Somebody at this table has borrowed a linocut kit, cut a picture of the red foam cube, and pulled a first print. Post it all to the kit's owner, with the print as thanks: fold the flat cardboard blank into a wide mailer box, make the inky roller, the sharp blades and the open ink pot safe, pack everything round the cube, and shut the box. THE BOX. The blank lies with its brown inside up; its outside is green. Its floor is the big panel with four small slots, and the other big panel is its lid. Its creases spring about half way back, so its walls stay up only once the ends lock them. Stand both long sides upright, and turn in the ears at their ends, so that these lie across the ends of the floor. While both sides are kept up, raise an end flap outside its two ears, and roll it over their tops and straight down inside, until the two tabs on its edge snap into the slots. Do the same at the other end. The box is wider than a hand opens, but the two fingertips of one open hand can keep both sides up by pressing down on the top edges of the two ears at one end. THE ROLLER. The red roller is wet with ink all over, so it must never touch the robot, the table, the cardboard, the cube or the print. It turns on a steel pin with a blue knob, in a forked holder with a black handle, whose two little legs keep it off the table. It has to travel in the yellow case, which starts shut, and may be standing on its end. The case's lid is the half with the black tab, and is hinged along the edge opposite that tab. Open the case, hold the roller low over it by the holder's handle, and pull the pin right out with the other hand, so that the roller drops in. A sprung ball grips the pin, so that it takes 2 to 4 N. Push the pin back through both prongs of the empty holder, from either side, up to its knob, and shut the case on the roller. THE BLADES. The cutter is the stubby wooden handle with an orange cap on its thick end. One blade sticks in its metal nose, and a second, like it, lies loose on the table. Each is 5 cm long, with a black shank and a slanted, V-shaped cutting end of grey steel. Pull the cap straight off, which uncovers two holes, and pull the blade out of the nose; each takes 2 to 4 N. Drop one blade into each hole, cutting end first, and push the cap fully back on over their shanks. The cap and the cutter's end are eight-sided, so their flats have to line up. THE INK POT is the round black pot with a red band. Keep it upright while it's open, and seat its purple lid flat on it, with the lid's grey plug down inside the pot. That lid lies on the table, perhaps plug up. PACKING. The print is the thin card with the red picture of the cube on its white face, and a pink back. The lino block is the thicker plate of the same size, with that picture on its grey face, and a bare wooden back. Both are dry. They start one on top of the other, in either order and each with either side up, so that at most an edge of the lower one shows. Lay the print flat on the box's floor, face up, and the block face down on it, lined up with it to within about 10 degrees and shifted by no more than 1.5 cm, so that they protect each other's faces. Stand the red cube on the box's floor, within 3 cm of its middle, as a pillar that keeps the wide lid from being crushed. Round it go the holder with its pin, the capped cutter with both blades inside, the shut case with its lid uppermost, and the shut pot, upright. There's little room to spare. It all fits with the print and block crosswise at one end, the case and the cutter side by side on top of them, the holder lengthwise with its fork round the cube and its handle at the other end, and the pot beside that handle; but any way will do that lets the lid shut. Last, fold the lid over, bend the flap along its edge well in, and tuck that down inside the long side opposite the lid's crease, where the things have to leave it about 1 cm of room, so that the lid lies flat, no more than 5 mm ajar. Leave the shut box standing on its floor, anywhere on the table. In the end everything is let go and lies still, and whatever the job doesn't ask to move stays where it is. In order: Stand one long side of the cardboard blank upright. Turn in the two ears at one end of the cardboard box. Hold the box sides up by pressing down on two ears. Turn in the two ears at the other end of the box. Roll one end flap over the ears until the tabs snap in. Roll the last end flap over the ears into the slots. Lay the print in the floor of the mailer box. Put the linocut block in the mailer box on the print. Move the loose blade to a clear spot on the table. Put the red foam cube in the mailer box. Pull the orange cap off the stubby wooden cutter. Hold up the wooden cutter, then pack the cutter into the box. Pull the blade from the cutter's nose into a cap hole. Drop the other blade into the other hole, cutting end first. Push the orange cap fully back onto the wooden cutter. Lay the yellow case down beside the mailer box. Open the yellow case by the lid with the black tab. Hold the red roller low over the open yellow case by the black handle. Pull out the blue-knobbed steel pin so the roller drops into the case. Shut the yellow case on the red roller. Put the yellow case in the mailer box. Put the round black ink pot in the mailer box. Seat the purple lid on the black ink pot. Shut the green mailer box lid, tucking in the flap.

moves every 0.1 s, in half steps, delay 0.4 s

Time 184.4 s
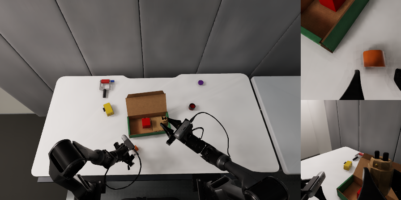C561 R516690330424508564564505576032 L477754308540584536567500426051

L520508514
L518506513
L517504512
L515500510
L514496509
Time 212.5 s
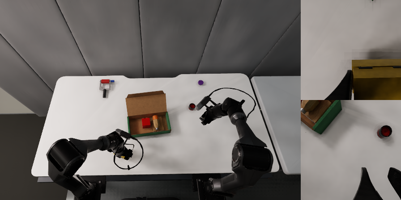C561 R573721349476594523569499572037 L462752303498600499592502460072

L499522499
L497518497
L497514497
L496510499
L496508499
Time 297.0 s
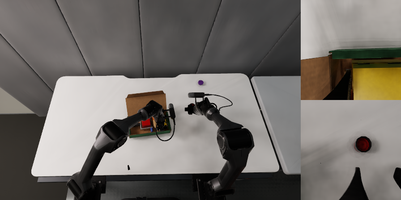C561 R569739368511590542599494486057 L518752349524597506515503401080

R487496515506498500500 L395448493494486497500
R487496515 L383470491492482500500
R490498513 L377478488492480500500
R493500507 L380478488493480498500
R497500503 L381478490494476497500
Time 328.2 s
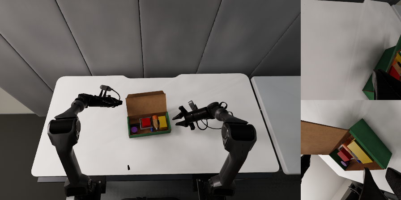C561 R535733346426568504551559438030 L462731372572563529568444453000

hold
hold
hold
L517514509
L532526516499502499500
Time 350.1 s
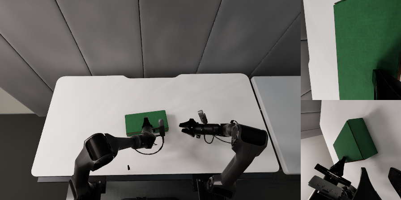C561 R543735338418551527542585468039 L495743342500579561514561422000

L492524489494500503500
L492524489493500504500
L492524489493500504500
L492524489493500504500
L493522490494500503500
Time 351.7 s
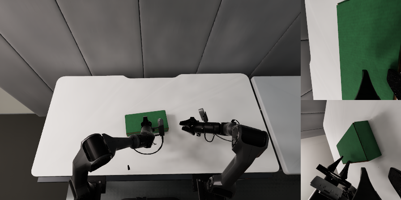C561 R544733339418550528542586470039 L493740339500581559513558420040

L478464477
L492476494
L499480499
L499480499
L499484499
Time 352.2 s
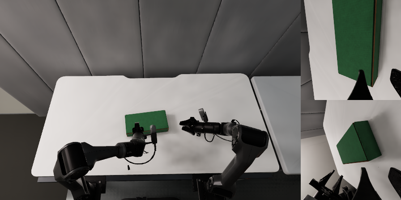C561 R544733339418550528542586470039 L484731328499582558513557419040

L500488500
L501494501
hold
hold
hold
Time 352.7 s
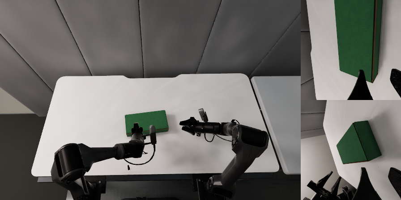C561 R544733339418550528542586470039 L483729327499581559513558420040

hold
hold
hold
hold
hold
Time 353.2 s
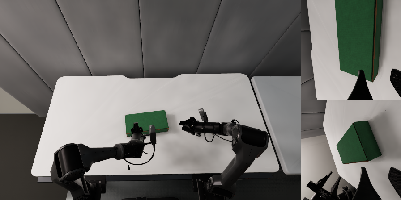C561 R544733339418550528542586470039 L483728327499581559513558420040

hold
hold
hold
hold
hold
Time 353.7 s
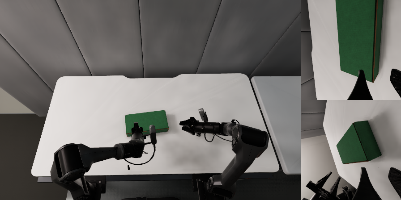C561 R544733339418550528542586470039 L484728327499581559513558420040

hold
hold
hold
hold
hold
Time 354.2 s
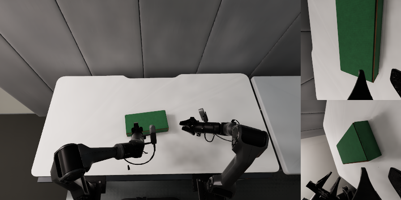C561 R544733339418550528542586470039 L484728327499581559513558420040

done
